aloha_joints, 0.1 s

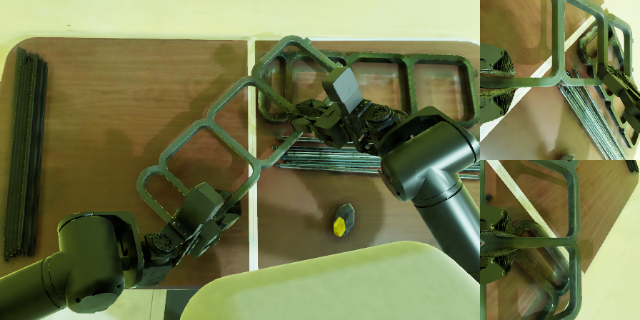R joints -22 -27 32 -107 -16 58 25, 508 -49 59, 45 55 -71, 77 -64 0, 16. L joints 3 58 -40 -141 55 40 30, 299 75 59, 54 -46 -70, -64 -77 0, 16. Camera 152 49 846, 29 2 -96, 7 -100 0
[0.049, 1.018, -0.707, -2.455, 0.967, 0.706, 0.528, 0.17, -0.392, -0.469, 0.555, -1.872, -0.278, 1.016, 0.439, 0.18]

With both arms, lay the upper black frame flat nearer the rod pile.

[0.087, 1.031, -0.701, -2.467, 0.969, 0.682, 0.572, 0.00, -0.417, -0.455, 0.592, -1.848, -0.267, 1.000, 0.454, 0.00]
